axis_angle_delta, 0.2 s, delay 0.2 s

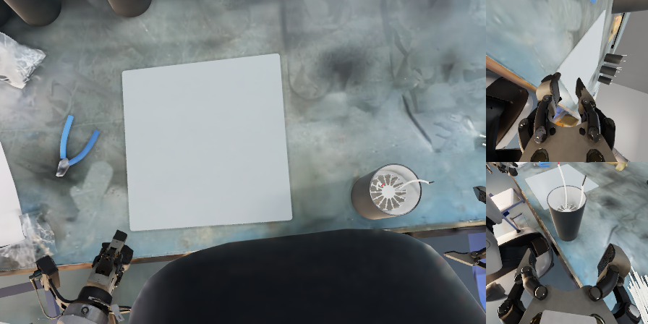R 195 -363 140, 48 77 -42, 85 -53 0, 120. L 208 247 55, 78 -24 -58, 53 -24 81, 26. Camera 193 12 1015, 15 -1 -99, -9 -100 0

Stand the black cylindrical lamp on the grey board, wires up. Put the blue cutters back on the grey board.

right position: 0.0 0.0 0.0; gripper: 12.1
left position: 2.0 1.4 3.4; rotation: 0.58 0.23 -0.78 18.4; gripper: 4.1
